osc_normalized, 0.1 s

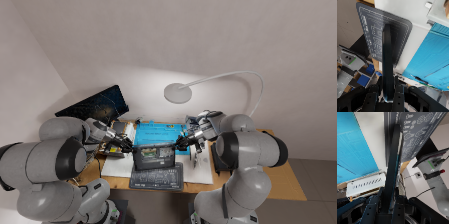R 382 -97 160, -26 86 -43, -93 -11 34, 26. L 345 164 168, -16 -77 -62, 91 13 -39, 28. Camera -84 -49 1086, 65 0 -76, 4 -100 3

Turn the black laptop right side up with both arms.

[0.007, 0.001, 0.040, 0.008, -0.072, -0.012, 1.00, 0.018, 0.002, 0.039, 0.009, -0.067, -0.013, 1.00]
